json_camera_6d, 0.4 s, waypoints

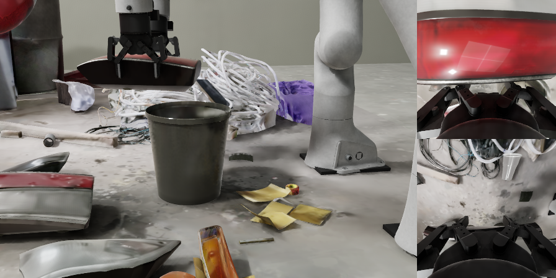R -159 -202 1433, -1 100 3, 100 1 -6, 85. L -177 -162 1232, 2 95 32, 99 1 -11, 85. Camera 447, 0 -96 -27
{"right": {"position": [-0.159, -0.202, 1.433], "rotation": [0.056, -0.032, 0.998, 0.998, 0.010, -0.056], "gripper": 0.085}, "left": {"position": [-0.177, -0.162, 1.232], "rotation": [0.110, -0.315, 0.943, 0.994, 0.015, -0.111], "gripper": 0.085}}

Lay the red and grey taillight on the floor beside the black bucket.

{"right": {"position": [-0.168, -0.151, 1.439], "rotation": [0.052, -0.006, 0.999, 0.999, 0.009, -0.052], "gripper": 0.085}, "left": {"position": [-0.183, -0.122, 1.274], "rotation": [0.109, -0.350, 0.930, 0.994, 0.021, -0.109], "gripper": 0.085}}
